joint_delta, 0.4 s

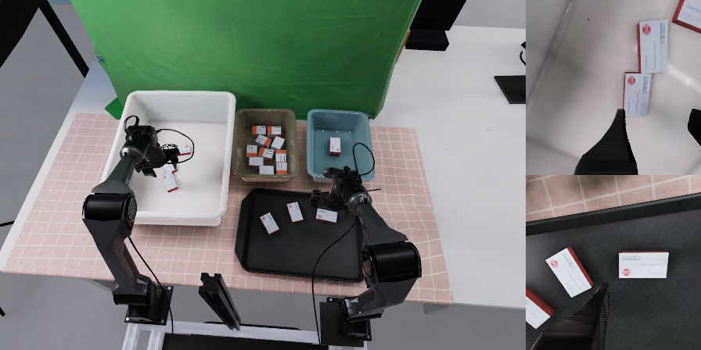R joints 11 90 -58 -2 55 22, 300 -244 95, 13 -2 -99, -17 -99 -1, 94. L joints 2 109 -86 -1 65 -28, 401 316 104, 11 0 -99, 51 -86 6, 63. Camera -142 -46 1029, 51 3 -86, 6 -100 1

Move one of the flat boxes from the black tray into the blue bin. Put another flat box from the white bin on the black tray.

R500503500497500501498 L500508501500505505501
